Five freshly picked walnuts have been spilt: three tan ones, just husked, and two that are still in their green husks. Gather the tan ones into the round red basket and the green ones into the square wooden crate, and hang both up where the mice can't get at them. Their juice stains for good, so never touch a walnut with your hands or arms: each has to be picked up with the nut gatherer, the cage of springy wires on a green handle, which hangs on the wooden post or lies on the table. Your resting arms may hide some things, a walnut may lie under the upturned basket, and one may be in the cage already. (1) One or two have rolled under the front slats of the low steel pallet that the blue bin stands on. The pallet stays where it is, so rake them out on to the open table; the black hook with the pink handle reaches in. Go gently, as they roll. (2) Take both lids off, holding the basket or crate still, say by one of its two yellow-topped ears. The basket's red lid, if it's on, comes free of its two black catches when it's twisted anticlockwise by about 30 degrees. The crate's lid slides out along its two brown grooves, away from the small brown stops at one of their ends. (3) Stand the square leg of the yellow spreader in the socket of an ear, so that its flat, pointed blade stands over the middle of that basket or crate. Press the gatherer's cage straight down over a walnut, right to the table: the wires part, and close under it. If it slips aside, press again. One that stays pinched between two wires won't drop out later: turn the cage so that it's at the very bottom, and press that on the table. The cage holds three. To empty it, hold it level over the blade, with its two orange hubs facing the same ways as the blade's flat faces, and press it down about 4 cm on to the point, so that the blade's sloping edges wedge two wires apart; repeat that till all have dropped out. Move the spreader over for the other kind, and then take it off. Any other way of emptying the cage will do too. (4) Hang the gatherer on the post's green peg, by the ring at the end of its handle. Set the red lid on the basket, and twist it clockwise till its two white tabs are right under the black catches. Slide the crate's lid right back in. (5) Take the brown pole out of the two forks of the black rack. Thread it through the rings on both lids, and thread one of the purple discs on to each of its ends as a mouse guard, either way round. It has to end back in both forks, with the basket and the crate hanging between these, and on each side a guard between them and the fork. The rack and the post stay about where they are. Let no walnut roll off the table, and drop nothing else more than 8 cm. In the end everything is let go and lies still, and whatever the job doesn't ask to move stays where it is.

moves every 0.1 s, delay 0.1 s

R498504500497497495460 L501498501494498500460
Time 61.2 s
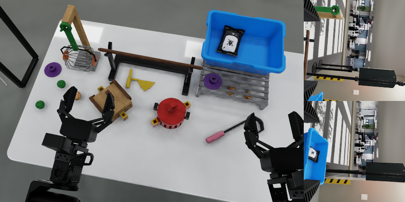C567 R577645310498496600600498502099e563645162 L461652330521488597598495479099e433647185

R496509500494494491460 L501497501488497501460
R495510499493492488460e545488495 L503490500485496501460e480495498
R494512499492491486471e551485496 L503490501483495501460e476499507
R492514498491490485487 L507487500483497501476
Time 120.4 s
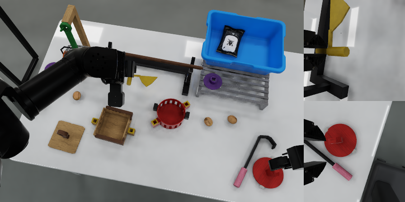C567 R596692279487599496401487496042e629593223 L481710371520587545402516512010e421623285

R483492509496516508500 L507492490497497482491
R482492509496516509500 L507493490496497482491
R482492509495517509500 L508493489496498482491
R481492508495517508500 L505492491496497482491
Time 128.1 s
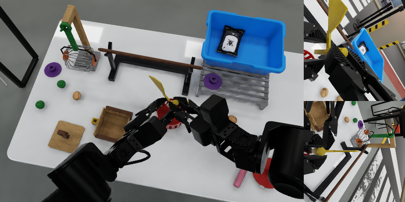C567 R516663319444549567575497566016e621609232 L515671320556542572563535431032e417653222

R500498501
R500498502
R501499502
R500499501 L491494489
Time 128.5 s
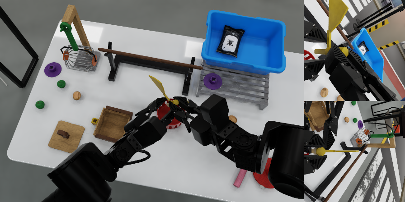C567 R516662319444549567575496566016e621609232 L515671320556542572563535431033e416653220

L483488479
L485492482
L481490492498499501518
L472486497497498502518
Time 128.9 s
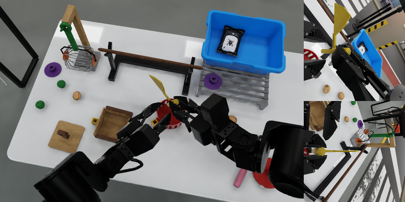C567 R516662319444549567575496566016e621609232 L509667314555543571563534430036e411651217

L476486500498499501514
R493506499498497498490 L479488509497499502506
R487512497497494497490 L475489518495497503500
R484513497497492496490 L473483524496497502500
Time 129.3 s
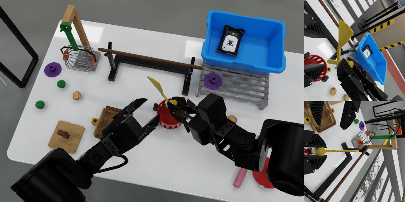C567 R513664318442551564572496569016e620610234 L499662317553548570564532430050e409650219

R490511498498495497490 L481488517498498501500
R487511499498494497490 L479489519498497502500
R482518497497492496490 L476492520495496502500
R479519497496491495490 L472486526496495502500
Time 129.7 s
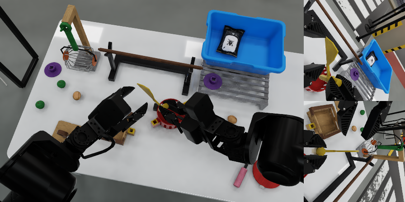C567 R507669317439556555565496576016e616611240 L490658324549554569566530431050e410650227

R487514497497493496490 L481490517497497501500
R487513498498493496490 L479493519497496501500
R484518497497492495490 L474498521495494502500
R479519496496491495490 L469495526496493502500
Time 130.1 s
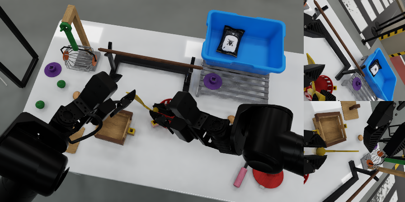C567 R499676315436562545555496583016e611612247 L481655332544558568569527433050e411650236

R487514499497494497490 L479496518497495501500
R487514499497494497490e486506512 L478498519496494501500
R484518498497492495490 L474501521497494499500
R487511498498494497490 L479501516498495500500
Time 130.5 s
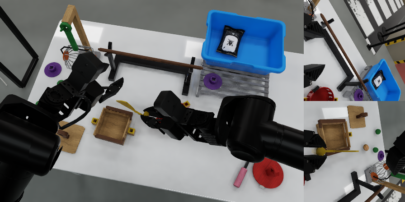C567 R492682314435568535545497589016e605613253 L472653340539561569574524437050e411649242

R498504500 L492502505
R503502501 L499502500
R501502500 L498502500
R501502499 L497502500
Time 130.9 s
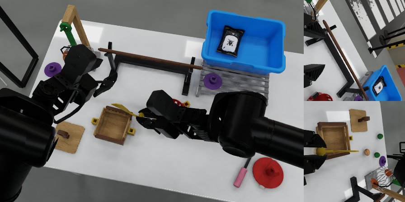C567 R492682314436569534544497590016e603614255 L470653341539561569575523438050e410648243

R501502499 L497502501
L499502500
hold
hold
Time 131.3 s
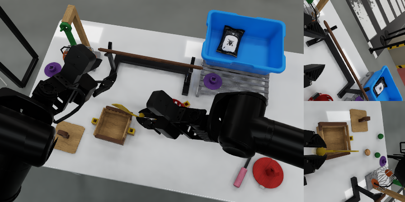C567 R492683314436569534544497590016e602614256 L470653341538561569575524438050e411648243

hold
R493508499498497498490 L488503509500496498500
R484515497497493496490 L477506519501492495500
R486510498498494497490 L480507515500493496500
R488510500498495497490 L480508514500493496500
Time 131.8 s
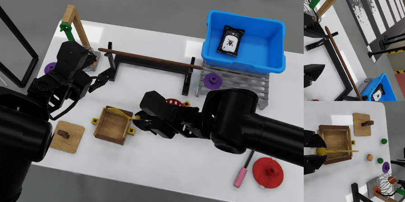C567 R487687313436572527537498593016e597614259 L463655346535560572580521444050e412650240

R486514500497493496490 L476506520501492495500
R481515497497492496490 L471509521500490495500
R490515500498496497490 L471508522500490494500
R495515501 L472508522501490494500
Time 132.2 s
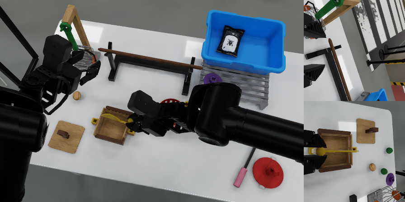C567 R482693312438576518529500596016e591614263 L453658354530556577588515454050e416652238

R497516501499499499490 L472508522501490494500
R496510498 L473508522501491494500
R498502499 L472507522501491495500
L474506520500491495500
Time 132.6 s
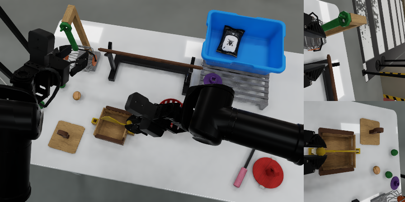C567 R482697312438577517528501596016e588615264 L442661363524553581594509467050e420653238

L484503513500494496500
L487502511501495497500e500499504
L488503511501495497500e498499503
L486503511500496498500
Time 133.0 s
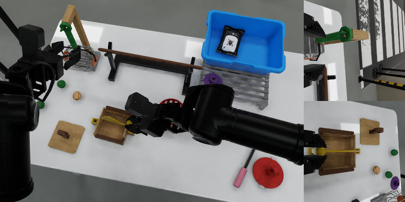C567 R481697312438577517528501596016e588615264 L435663368519552583597504475050e422654240

L489502509501497498500
L491501508501497498500
L494502505500497498500
L495500505
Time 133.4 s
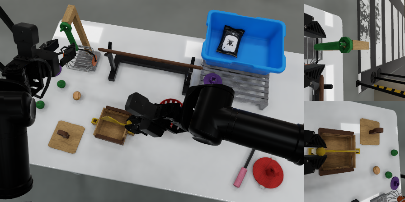C567 R481697312438577517528501596016e588615264 L431663371517551584598502479050e422653242

L495501505500498499500e496498502
L494501506501498499500
L493500505501498499500
L497501502
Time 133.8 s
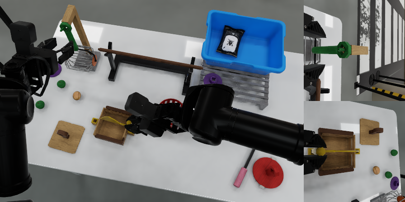C567 R481697312438577517528501596016e588615264 L429664373516550585598501482050e422653243

hold
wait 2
R500503501 L503504512498500500500
R500506502501500500490 L505509522496501500500
R501506501 L506511524497501500500
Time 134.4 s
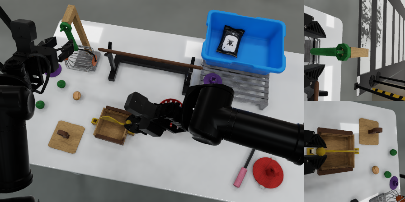C567 R481697313438576518528500596016e588616264 L430666377516552584598499482050e422652246

R501505499 L505513522
R501504499 L504511517
R501507499 L503509512e497495510
R501509499 L502504506499500500460e495496505
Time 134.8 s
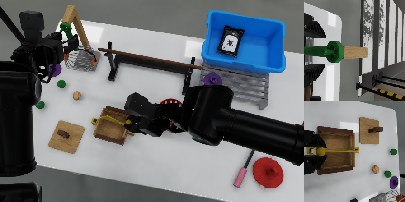C567 R481698313438576518528500596016e587616264 L431670384516553583598499481050e423650253

R501509499 L500502502499500501460
R501511498 L500497499497501501467
R502515498 L500497496494501501485
R502519498 L499494493492500502490
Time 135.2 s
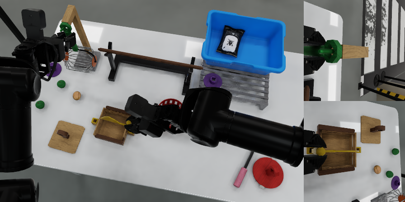C567 R480700313437576518528500596016e586618264 L431670384516558580598499481020e421648256

R503525497 L498492491492500502490
R502516497 L498490490492500502490
R502507498 L498491489491500502490
R501502499 L498489488493500502490
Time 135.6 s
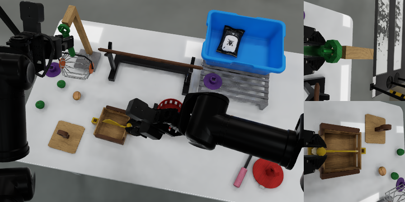C567 R481706313438576518528500596016e585620263 L430669379514569571598498482020e419644261

R501502499 L498488487495501502490
R501502499 L499491491497501501490
R501502499 L495492493
R501502499 L494494493
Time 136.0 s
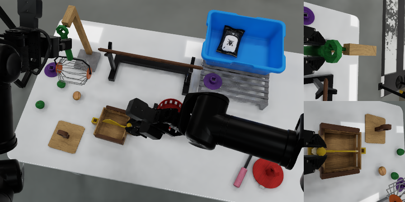C567 R481706313438576518528500596016e585620263 L430665375514573567598498481020e414640263

R501502499 L495495493
R501501499 L497495494
L497495494
L497495494
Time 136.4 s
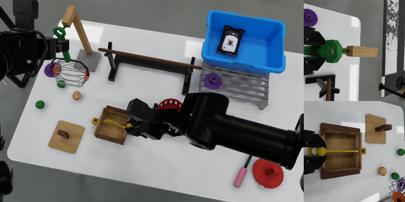C567 R481707313438576518528500596016e585620263 L429664372514573567598498481020e409639262

L497495494
L498497496
Re501504497 L498499499
Re501504497
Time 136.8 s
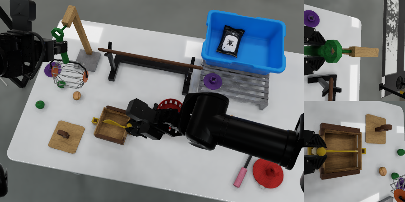C567 R481707313438577518527500596016e585620263 L429663370514573567598499481020e408638260

hold
hold
hold
hold
R501500500500500500521 L498498498503495501490
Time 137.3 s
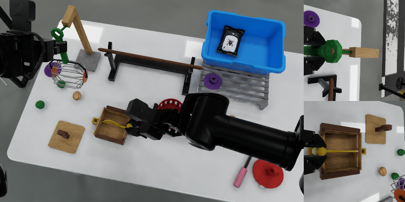C567 R481707313438576518528500596016e586621262 L429663370514573567598499481020e409640259

R500501500500500500521 L495499495506490501490
R509489498501500500518 L495501492507489499490
R518476496501500501508 L492500492507487500490e512518477
R515478499 L494499494505491500490e503509483
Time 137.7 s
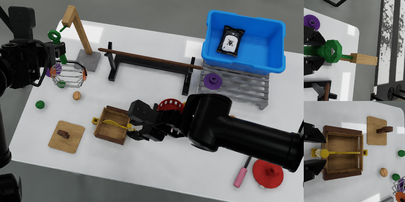C567 R485703311438576518528500596036e589619261 L426662368501566575600501498020e414646254

R513477497 L495501494504493500490
R516472494 L493500495505490501490
R519469498 L496501494505490500490
R515471498 L497500494505492500490e499505482
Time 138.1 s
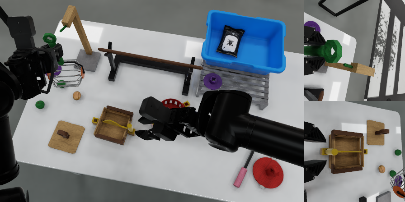C567 R492693309438576518528500596036e598614259 L423663366491561579599502511020e417650247

R512475497 L496500495504493500490e493502484
R510479498 L496502495502495501490
R508483498e508496494 L499501497502496500490
R507487499e507498495 L499500498502497500490
